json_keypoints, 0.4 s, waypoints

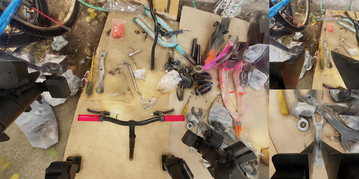R 110 -371 39, 27 -15 -95, -51 -86 -1, 9. L 351 228 285, 77 0 -64, -1 -100 -1, 59. Camera 216 -35 637, 24 -4 -97, 0 -100 4
{"right": {"points": [77.9, -353.6, 153.6, 117.2, -358.9, 39.5, 102.5, -383.5, 39.2]}, "left": {"points": [258.5, 227.9, 361.8, 350.6, 188.3, 285.0, 351.6, 267.1, 286.0]}}

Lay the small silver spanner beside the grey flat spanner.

{"right": {"points": [213.4, -364.5, 224.1, 246.8, -365.1, 108.4, 239.5, -383.7, 108.1]}, "left": {"points": [258.5, 228.0, 361.6, 350.6, 188.6, 284.7, 351.6, 267.0, 285.8]}}
